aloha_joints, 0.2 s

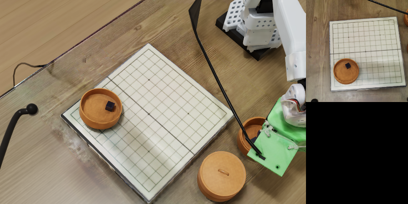R joints -53 14 9 68 -128, 129 159 32, 0 -1 -100, -21 98 -1, 13. Camera 396 202 567, -30 -34 -89, -75 66 0
[-0.919, 0.245, 0.152, 1.182, -2.225, 0.11]

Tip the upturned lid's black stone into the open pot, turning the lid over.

[-0.925, 0.227, 0.099, 1.251, -2.226, 0.10]
